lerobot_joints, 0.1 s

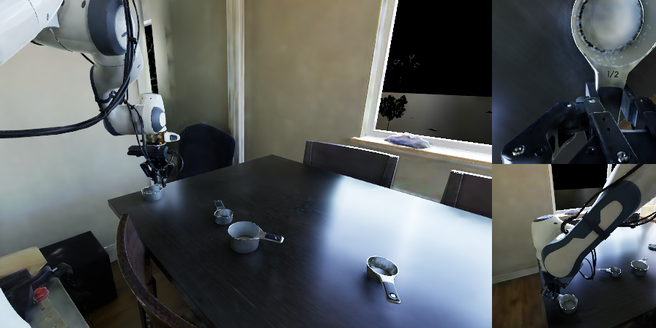R joints 30 54 10 -85 -13 138 11, 552 441 30, 0 0 -100, -56 83 0, 27. Camera 62 -415 433, 73 61 -32, 64 -76 1
{"j1.pos": 30.3, "j2.pos": 54.2, "j3.pos": 10.1, "j4.pos": -84.8, "j5.pos": -12.7, "j6.pos": 138.4, "j7.pos": 11.2, "grip.pos": 30}

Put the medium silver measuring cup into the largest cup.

{"j1.pos": 29.3, "j2.pos": 49.7, "j3.pos": 10.7, "j4.pos": -87.9, "j5.pos": -12.1, "j6.pos": 136.9, "j7.pos": 10.7, "grip.pos": 0}
